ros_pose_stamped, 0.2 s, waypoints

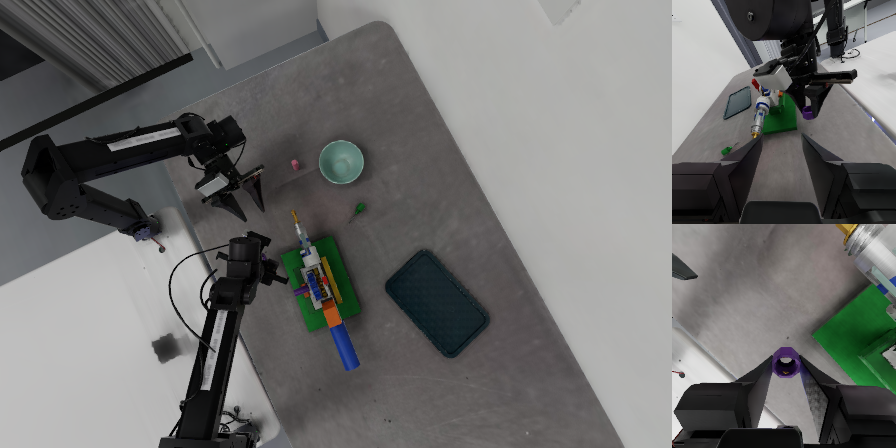R 238 76 78, 8 25 -96, 63 -76 -15, 33. L 289 179 145, 8 -91 -40, -94 7 -34, 49. Camera 413 -17 936, 5 10 -99, 88 -47 0
right_pose: {position: {x: 0.2385, y: 0.0764, z: 0.0779}, orientation: {x: -0.935, y: -0.329, z: -0.078, w: 0.108}}
right_gripper: {position: 0.0327}
left_pose: {position: {x: 0.2891, y: 0.1787, z: 0.1451}, orientation: {x: 0.498, y: -0.672, z: 0.468, w: 0.285}}
left_gripper: {position: 0.0486}

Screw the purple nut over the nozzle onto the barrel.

right_pose: {position: {x: 0.2392, y: 0.0772, z: 0.1031}, orientation: {x: -0.939, y: -0.269, z: -0.116, w: 0.178}}
right_gripper: {position: 0.0000}
left_pose: {position: {x: 0.2714, y: 0.1596, z: 0.1539}, orientation: {x: 0.438, y: -0.697, z: 0.451, w: 0.343}}
